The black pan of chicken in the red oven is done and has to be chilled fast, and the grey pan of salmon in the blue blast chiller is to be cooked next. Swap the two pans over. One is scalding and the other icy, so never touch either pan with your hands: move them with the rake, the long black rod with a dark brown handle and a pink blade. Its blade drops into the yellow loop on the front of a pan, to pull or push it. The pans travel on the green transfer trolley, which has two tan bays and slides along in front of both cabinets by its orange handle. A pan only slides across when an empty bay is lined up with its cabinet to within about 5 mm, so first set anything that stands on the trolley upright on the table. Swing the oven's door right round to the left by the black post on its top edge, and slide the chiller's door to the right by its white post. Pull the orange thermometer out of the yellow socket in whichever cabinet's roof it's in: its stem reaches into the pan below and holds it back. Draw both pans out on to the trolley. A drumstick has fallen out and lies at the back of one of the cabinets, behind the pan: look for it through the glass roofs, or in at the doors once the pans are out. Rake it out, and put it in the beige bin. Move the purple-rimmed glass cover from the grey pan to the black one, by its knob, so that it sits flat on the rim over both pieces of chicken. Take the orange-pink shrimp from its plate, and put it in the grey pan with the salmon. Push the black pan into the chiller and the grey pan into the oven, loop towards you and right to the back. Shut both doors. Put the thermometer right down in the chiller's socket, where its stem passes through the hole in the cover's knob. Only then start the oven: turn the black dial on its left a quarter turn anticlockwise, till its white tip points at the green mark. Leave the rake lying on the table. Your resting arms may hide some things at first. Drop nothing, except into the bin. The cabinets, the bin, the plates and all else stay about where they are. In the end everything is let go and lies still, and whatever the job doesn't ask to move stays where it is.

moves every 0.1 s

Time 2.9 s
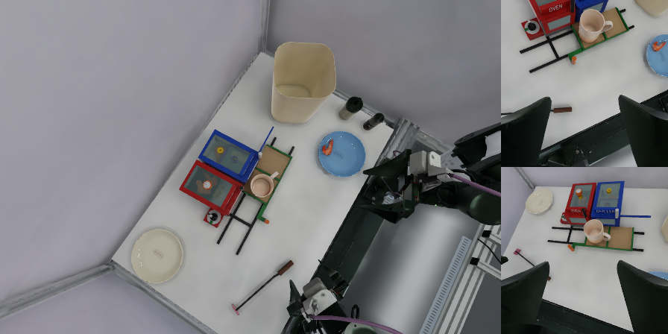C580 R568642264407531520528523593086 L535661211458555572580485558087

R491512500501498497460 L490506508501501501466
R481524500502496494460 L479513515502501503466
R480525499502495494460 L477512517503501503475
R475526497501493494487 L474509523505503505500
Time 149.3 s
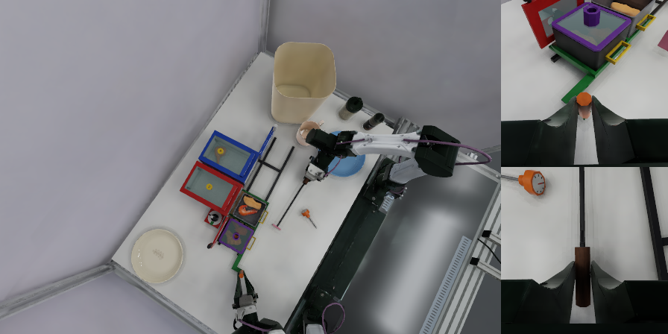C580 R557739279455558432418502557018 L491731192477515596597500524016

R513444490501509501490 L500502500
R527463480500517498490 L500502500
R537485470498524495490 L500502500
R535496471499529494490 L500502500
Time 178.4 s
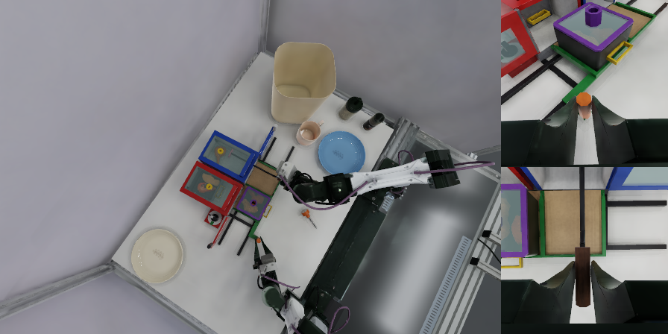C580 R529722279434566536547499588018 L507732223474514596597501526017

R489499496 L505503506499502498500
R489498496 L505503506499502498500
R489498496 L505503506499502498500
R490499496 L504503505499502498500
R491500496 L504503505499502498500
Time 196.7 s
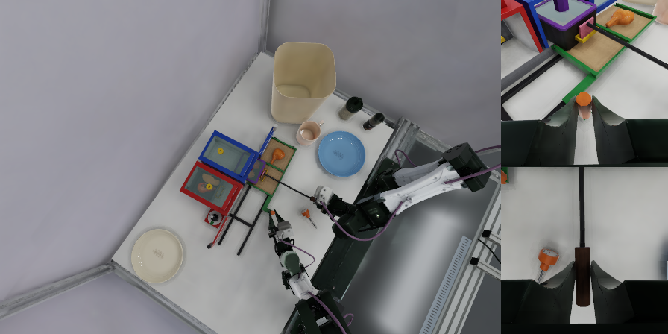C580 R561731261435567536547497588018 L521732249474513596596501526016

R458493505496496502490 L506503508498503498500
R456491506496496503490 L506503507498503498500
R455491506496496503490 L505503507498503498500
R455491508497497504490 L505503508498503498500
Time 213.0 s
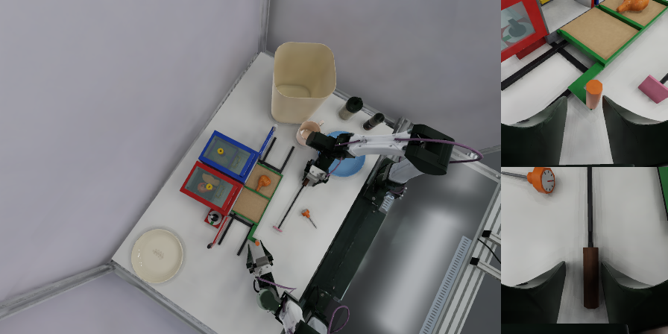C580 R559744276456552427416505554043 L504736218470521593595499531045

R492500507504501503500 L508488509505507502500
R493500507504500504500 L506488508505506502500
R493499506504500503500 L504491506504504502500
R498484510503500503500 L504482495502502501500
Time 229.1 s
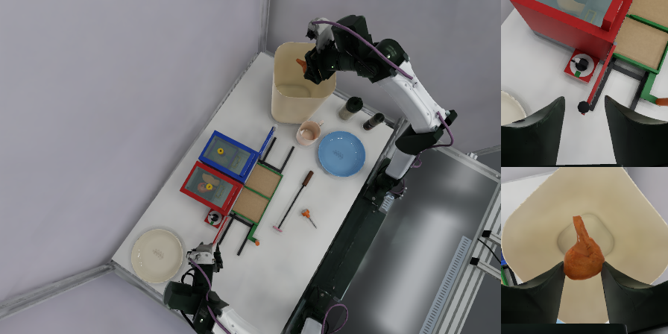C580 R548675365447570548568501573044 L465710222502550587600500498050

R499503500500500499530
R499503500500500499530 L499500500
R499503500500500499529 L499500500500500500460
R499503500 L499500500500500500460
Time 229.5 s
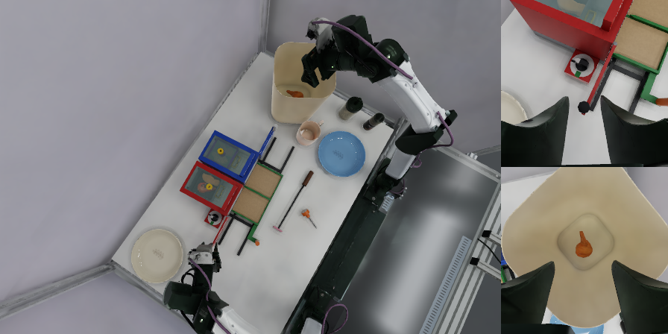C580 R548675365447570548568501573072 L465710222502550587600500498027

R499503500 L500501499500500500469
R499503500 L500501500500500500495
R499502500 L500501499500500500495
R500502501 L500501499500499500495
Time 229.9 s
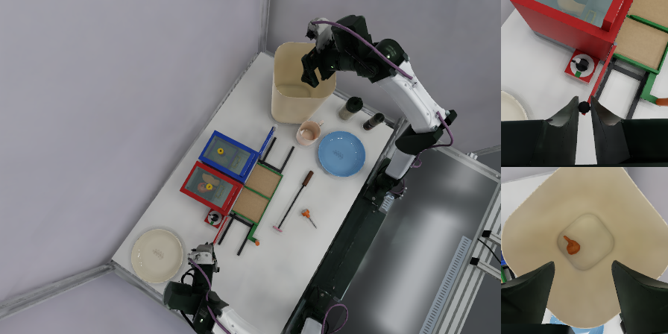C580 R548675365447570548568501573072 L465710222502550587600500498014

R500502501
hold
R509491491
R519482483
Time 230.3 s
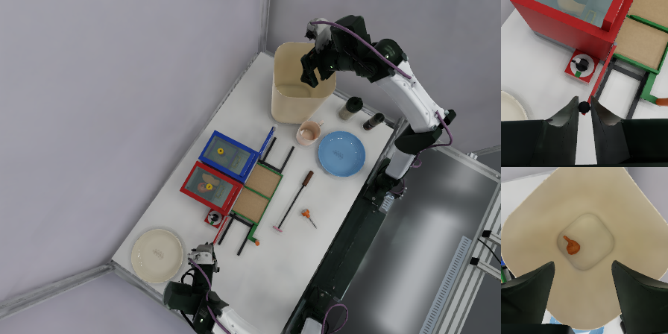C580 R548676365448570548568501573072 L465710222502550587600500498014

R521480481
R527475471501500501460 L508502496500496500490
R530472463502500503460 L516503493500493500490
R533474457502499503470 L524504490500490500490
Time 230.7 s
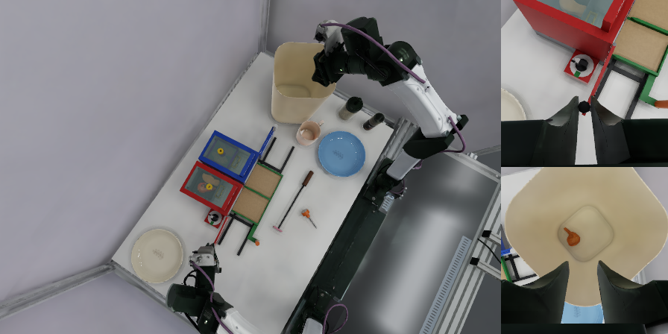C580 R553673360448571548568501573035 L466710221499548588600500501014

R524477465503499503500 L521504492498492499490
R516481462504499505500 L527504494497490498490
R512490460505499506500 L530504495497487498490
R511496453505499506500 L539504494497484498490
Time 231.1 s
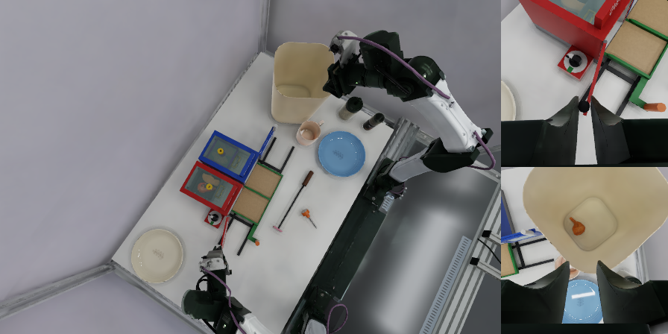C580 R559668349445568548567501574033 L472710219490547588599500511014

R508490465506500507500 L532504496497487498490
R497488470508500510500 L529503502497486498490
R488496472509501511500 L527503506498485498490
R481509466508500510500 L533503509499482499490
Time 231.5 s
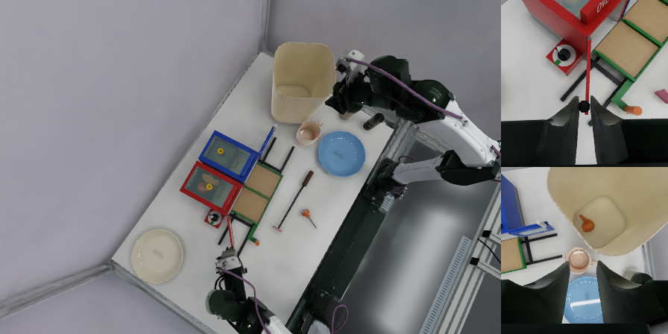C580 R559669335439562549564501577033 L483710219477549584597500526013

R484505474507501509500 L528503508499486499490
R481503482508502511500 L525503513499486499490
R479505487509504512500 L527503518499487498490
R475514483509503512500 L534503524500486498490
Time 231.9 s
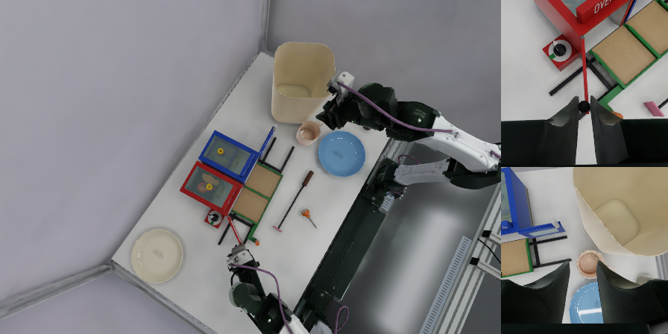C580 R554673328436557551562501578033 L489710220465549579591500541013

R478509485507502510500 L529503522500491499490
R478510494506503511500 L526502528501491499490
R477511502506504511500 L520502529500489499490
R474522501506503510500 L521502535501486499490
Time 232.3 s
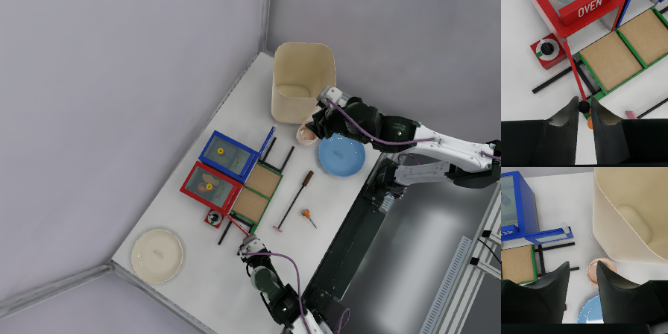C580 R547680324432551553562500579033 L497710227456550575586499551014

R479519499505501507500 L516502530501489500490
R476521501504501507500 L509502530501487500490
R474524503504501507500 L504502530499484499490
R471532503504501507500 L504502537499482499490
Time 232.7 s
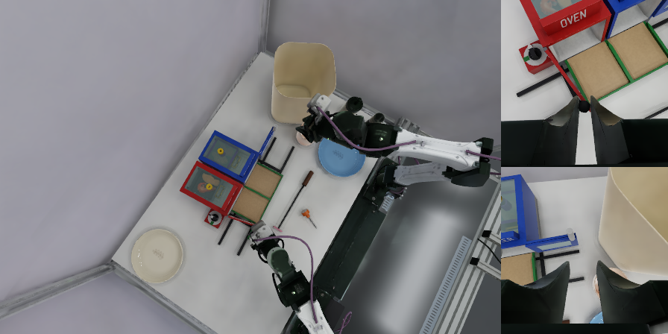C580 R541688323430547554562501579033 L503710236449549571581499559014

R476528501503501505500 L501501530499485499490
R475526502503501505500 L494501528500482499490
R474522504504501507500 L491501530499481499490
R473525504504501507500 L489501538499481500490
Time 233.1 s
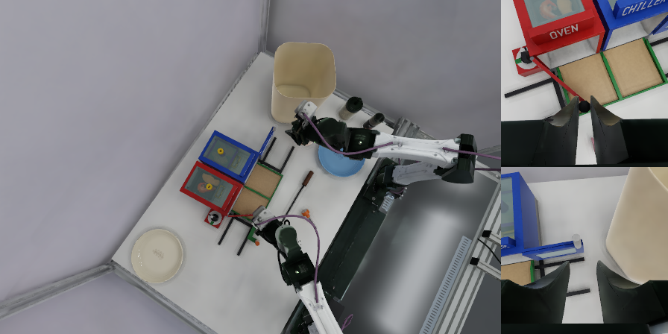C580 R533697324429544555561501579033 L504710246441550563572499569013

R475527507503501505500 L481501541500479501490
R477522510503501504500 L476501538500478501490
R480512511503501504500 L478501532500480500490
R482508513503501504500 L476501527499481500490
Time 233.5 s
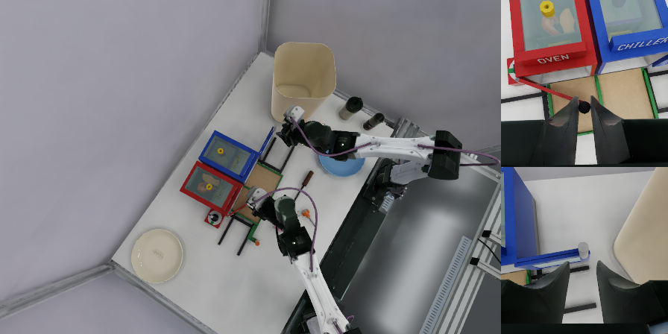C580 R526709326428543555561501579033 L499710261430550551558499581014

R483505513502501504500 L477501519499483500490
R484500512503500504500 L480501515499486501490
R488495511503500504500 L482501511499488501490
R493491508502500504500 L483501509499489501490
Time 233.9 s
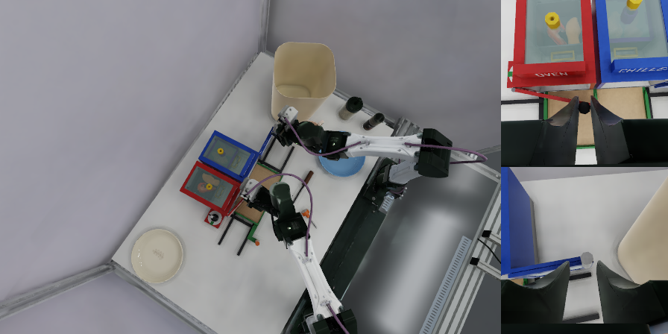C580 R522712328428543555561501579033 L494710266425550542548499588014

R496490506502500503500 L484501508499490501490
R497490505502500503500 L486501506500492501490
R498492505 L487501505500493501490
R498493504 L487501505500494501490
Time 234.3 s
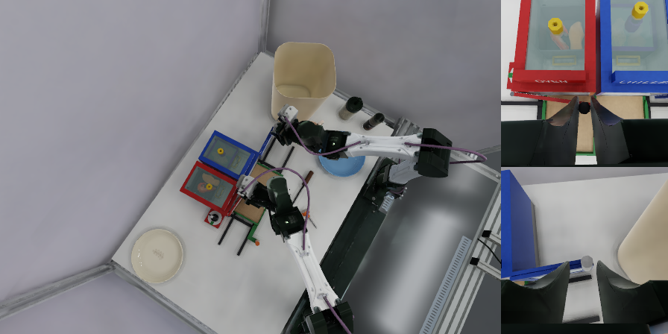C580 R521711328428542555561501579033 L492710268423551538544499590014

R499494504 L486501506500494501490
R499495502 L486501506500493501490
R499496501 L488501505500494501490
R499497500 L490501504500495501490
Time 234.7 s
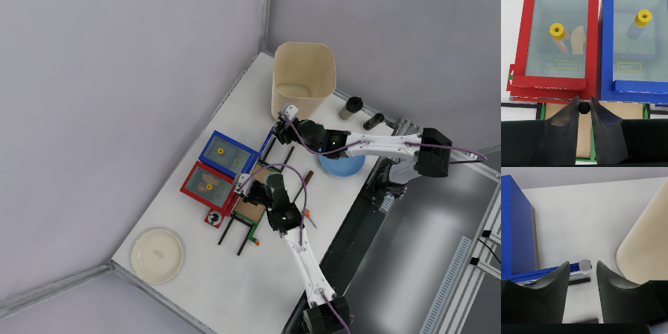C580 R521710329427540556562501579033 L489710269421551535540499592013

R500498500 L493501502500496501490
L494501502500497501490
L494501502500497501490
L494501502500497501490
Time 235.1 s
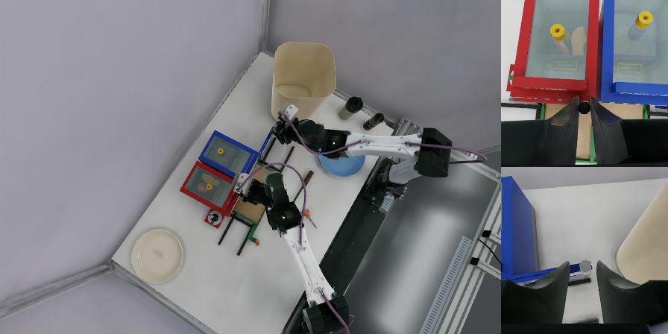C580 R521710329427540556561501579033 L489710269421551534539499592013

L495501501
L496501501
L496501501
L496501501
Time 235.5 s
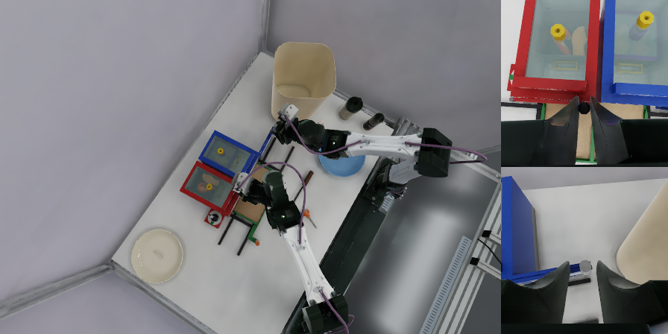C580 R521710329427540556561501579033 L489710269421551533539500592013

L496501501
L496501501
L496501501
L496501501
L496501501
L496501501
L496501501
R501500500 L496501501500498501530
R502500501 L496501501500498501530
R502500501500500500475 L496501501500499501527
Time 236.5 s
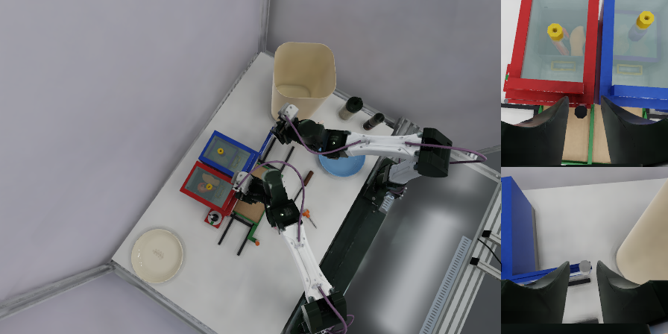C580 R521710329427540556561501579029 L488713271421552533538500592041

R502500501500500500475 L498496497
R501500500500500500482 L498490496
R501500499500499500495 L499490496
R501500499500499500495 L500491496
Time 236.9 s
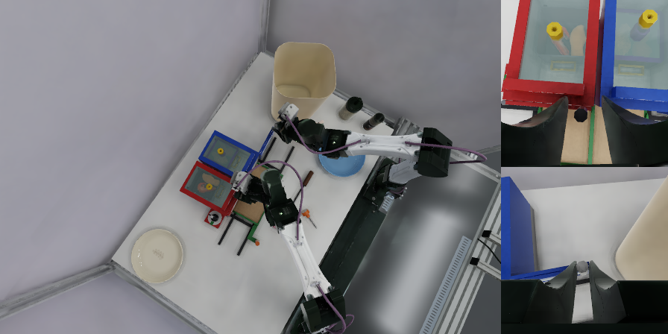C580 R521710330428540556562501579014 L488713271421552533538500593042

R501500499500500500495 L500491496
L510481492
L519470488
L520472488
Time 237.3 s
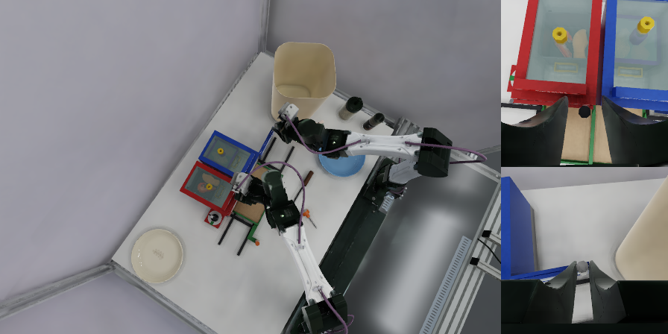C580 R521710330428540556562501579014 L488708269420550533537499593042

L524476479499501498486
L527485472498501495486
L528493465496502492490
R496500491499496499490 L523503458495503489500
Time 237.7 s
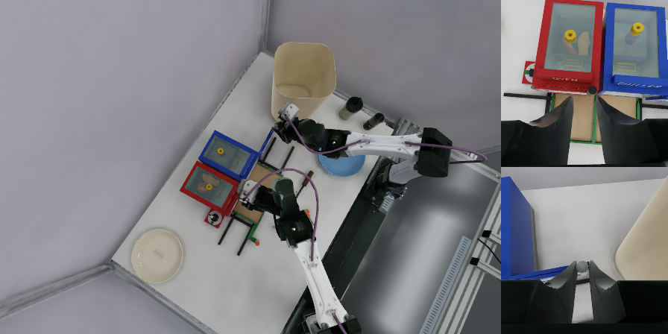C580 R521710330427540556562501579014 L494697262420549535538496593029

R492501483499493498490 L518511454495504486500
R488501476499491497490 L514519451495506484500
R484501468498488496490 L503527451494506480500
R479501460498484496490 L497530455495508478500
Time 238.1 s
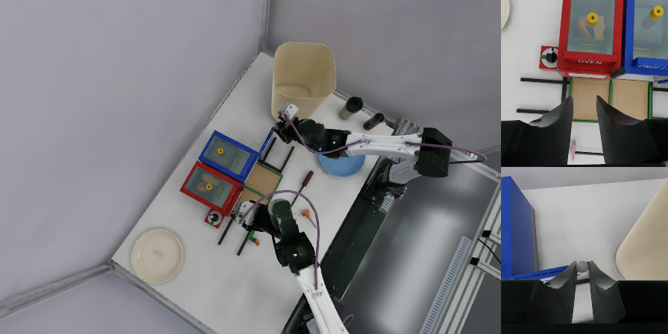C580 R521710329427540555561501580014 L494696248426558535538492592029

R476501455498482495490 L497530466495509479500
R473501449498480495490 L494536471494511477500
R472502448498480494490 L493539475494513476500
R474502452498481495490 L495536481495513478500
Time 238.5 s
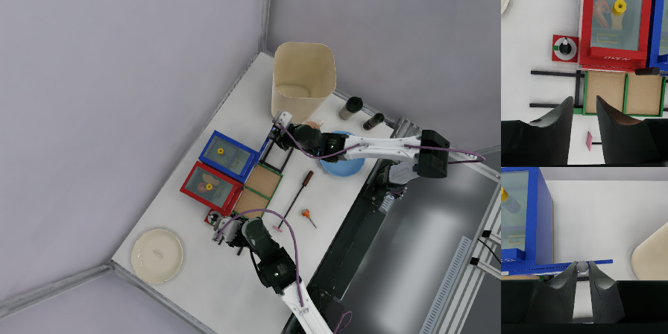C580 R516710320422543546551501586013 L486701237437569536538486591029

R474502452498481495490 L490539486496513478500
R474502452499481495490 L487542494496514477500
R474502452499481495504 L485543499496514477500
R474503453499481496500 L480541505497512479500
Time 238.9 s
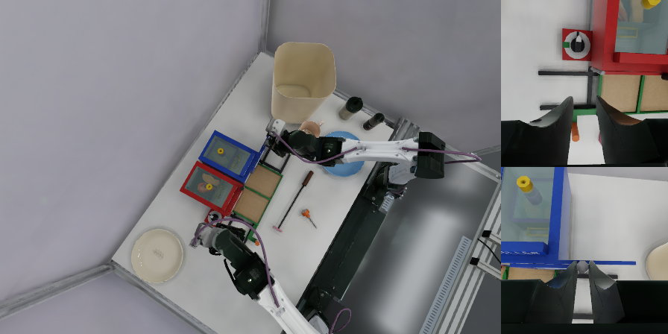C580 R512710312420547538543501590013 L477709232451579537540482590029

R475503455499481496490 L481538511498512480500
R476503458499482497490 L480537516499512481500
R480503464499484497490 L481540518500511482500
R482503469500486498490 L484542516499509483500
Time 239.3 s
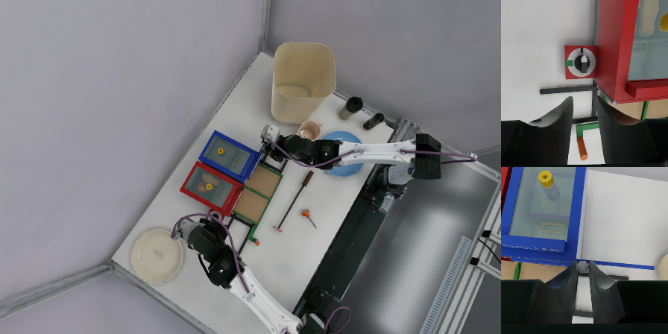C580 R509710307419549532537501593013 L466717235463584539542477588029

R484503473500488499490 L490540514499508485500
R485503475500488499490 L498537514499507488500
R485503475500488499490 L504534512500507490500
R485502475500488499490 L508531510500506491500
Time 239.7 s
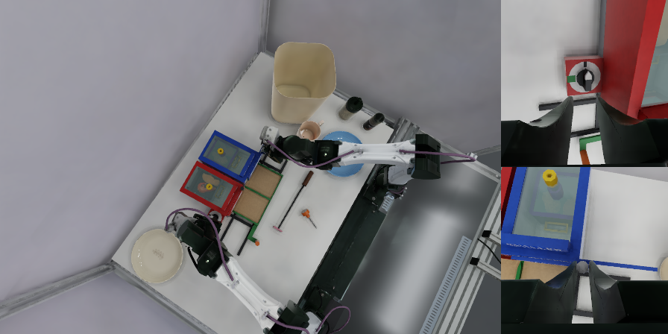C580 R508710305418550529534501594013 L462726238470587539543476587029

R487502478500490500490 L507526510501505493500
R491503486500493500490 L505524511501504494500
R496502496 L504521511501504495500
R497502498 L504521512502504495500
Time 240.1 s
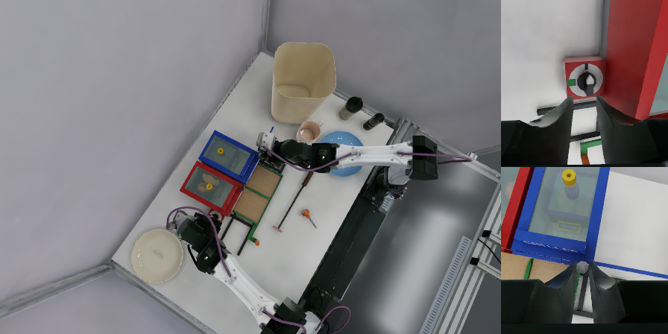C580 R506710301417550525529501596014 L462729238472588539543476587029

R497502498 L504522512502504495500
R497502498 L504521513502504496500
R497502498 L505521512502504496500
R497502498 L506519511501504495500
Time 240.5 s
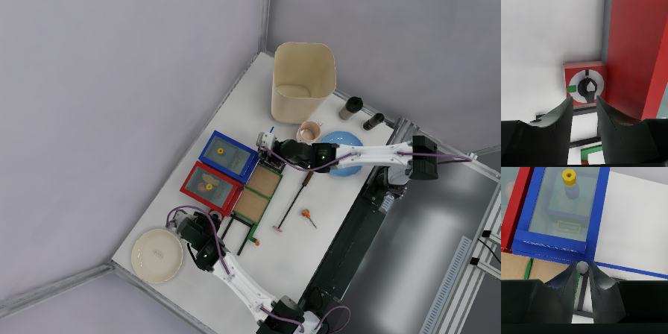C580 R506710301417550525529500596014 L461731239471587539543475587029

R497502498 L507517510501504495500
R497502498 L509516509501504495500
R497502498 L509515509501504495500
R497502498 L509513509501504495500
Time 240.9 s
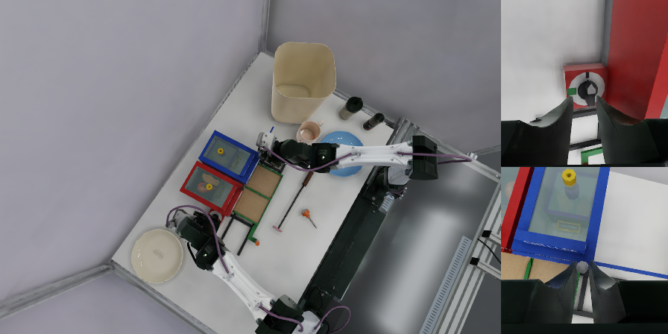C580 R506710301417550525529500596014 L460732239471587539543475587029

R497502498 L509514508501504495500
R497502498 L509512508501503495500
R497502498 L507508506501503497500
R497502498 L504502504
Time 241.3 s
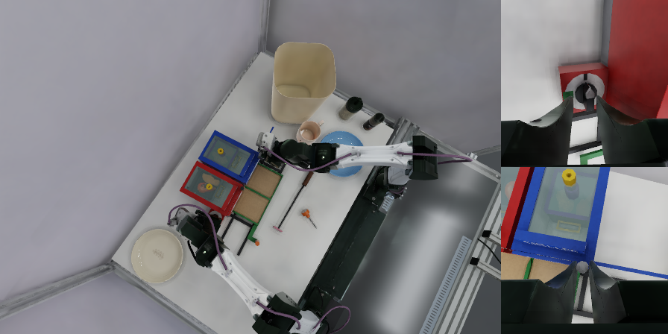C580 R506710301417550525529500596014 L462736241476588540544473586029

R497502498 L502498502
R497503498 L500498500
R497502498
R497502498
R497502498
R497502498
R497502498
R497502498500498501533
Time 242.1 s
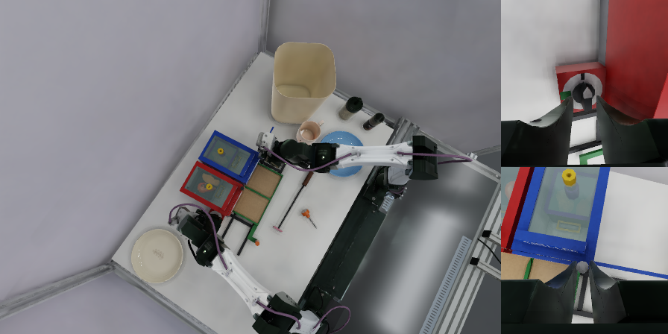C580 R506710301417550524528500596015 L462736241477588541545473585029

R497502498500498501533
R498502499499499501529
R502502509499505500500
R504501512499507500500
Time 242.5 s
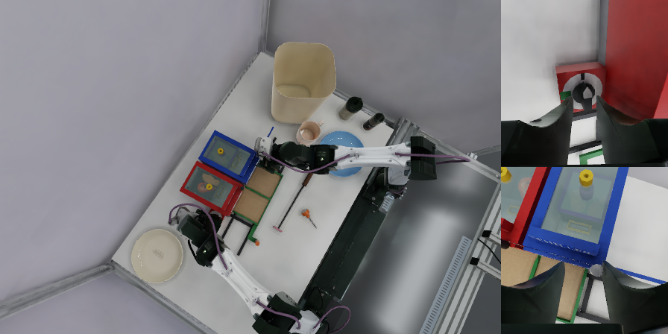C580 R504710297415549518520500598046 L462736241477588541545473585029

R504501512499507500500
R504501511499507500500
R514491506499506500500
R525481502500505499500
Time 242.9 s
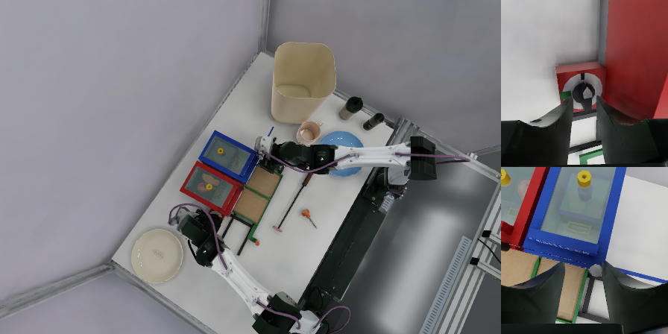C580 R505710298415549519523502597046 L462736241477588541545473585029

R537478493498506495506
R547475485496507492506
R543480485496507492505
R541498477493509486500
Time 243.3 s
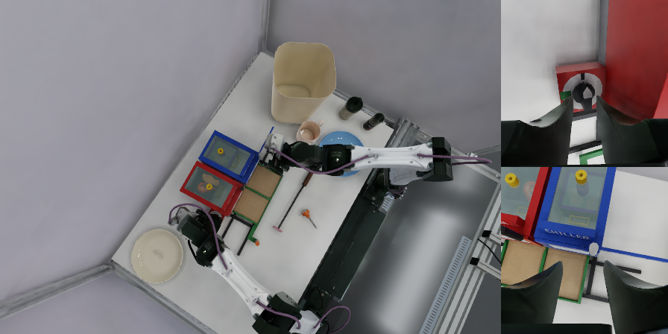C580 R512702296416550522527505596051 L462736241477588541545473585029

R539515474491511481500
R541523471489513477500
R541521470488514477500
R542522471488516476500
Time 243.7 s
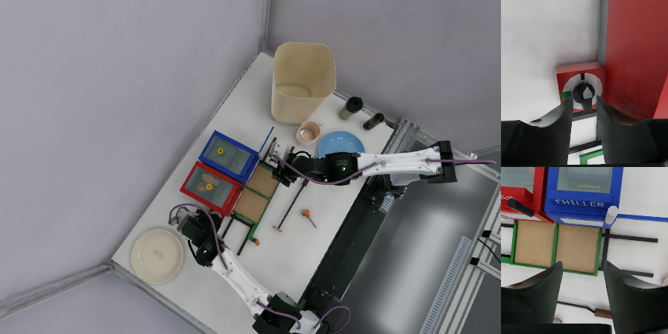C580 R520704285427565521537511592051 L462736241476588541545473585029

R543526472488516474500
R545530472488516473500
R547530472488516473500
R548528472489516473500
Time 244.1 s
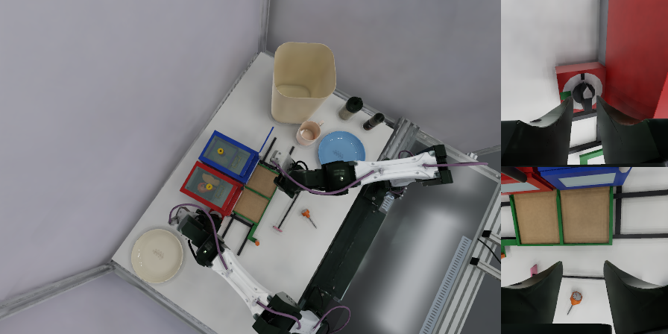C580 R529710275444580519551515585051 L462736241476588541545473585029

R547525471489516473500
R546523470488515474500
R548522469487515473500
R549522468487515473500
